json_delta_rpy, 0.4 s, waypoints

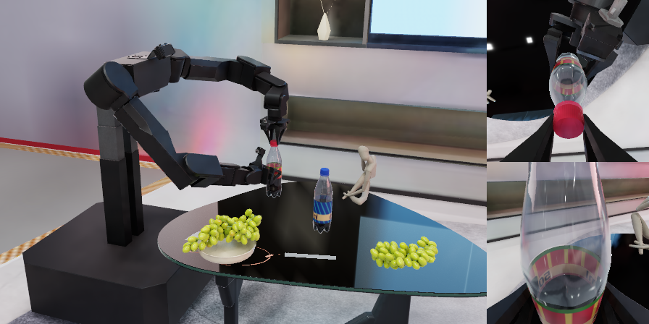R 403 293 109, 43 89 -14, 90 -44 -1, 61. L 404 300 231, 0 1 -100, -99 14 0, 28. Camera 996 -1664 893, -32 88 -34, 94 35 0

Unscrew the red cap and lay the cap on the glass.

{"right": {"position": {"x": 1.4, "y": -0.7, "z": 0.4}, "rotation": {"roll": -0.2, "pitch": -0.1, "yaw": -0.1}, "grip": 0.52}, "left": {"position": {"x": 1.6, "y": -1.3, "z": -0.9}, "rotation": {"roll": 0.0, "pitch": -0.1, "yaw": 26.7}, "grip": 0.18}}
